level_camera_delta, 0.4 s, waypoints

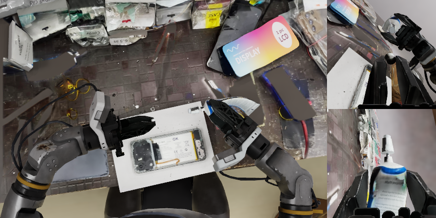R 93 734 126, -73 7 68, 5 -99 16, 44. L -34 738 95, 96 7 26, 23 -70 -67, 12. Camera 852, -1 99 17, 100 1 0

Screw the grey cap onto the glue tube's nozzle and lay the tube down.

R475498493510494498456 L521493502499498494488
